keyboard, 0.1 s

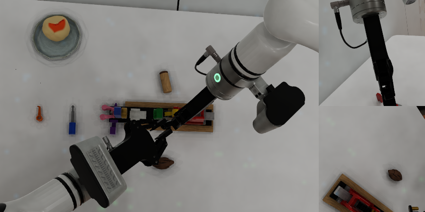R 36 761 131, -44 85 -28, -65 -52 -55, 8. L 6 764 118, 66 52 55, 48 28 -83, 16. Camera 910, 0 98 21, 100 0 0

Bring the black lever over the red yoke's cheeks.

R> x8 L> a3 r1 s2 x1
